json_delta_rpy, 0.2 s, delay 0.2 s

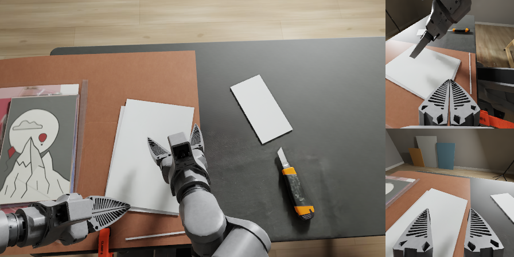R 451 59 54, 71 23 -67, 31 -95 0, 118. L 261 172 45, 20 -62 -76, -95 -31 0, 0. Base. Camera 230 13 785, 31 -1 -95, 2 -100 2

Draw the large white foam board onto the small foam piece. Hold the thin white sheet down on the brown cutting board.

{"right": {"position": {"x": -4.7, "y": 13.7, "z": 1.2}, "rotation": {"roll": 0.4, "pitch": -0.1, "yaw": -0.4}, "grip": 1.00}, "left": {"position": {"x": -0.3, "y": -0.4, "z": -3.2}, "rotation": {"roll": 0.1, "pitch": 0.1, "yaw": 0.1}}}
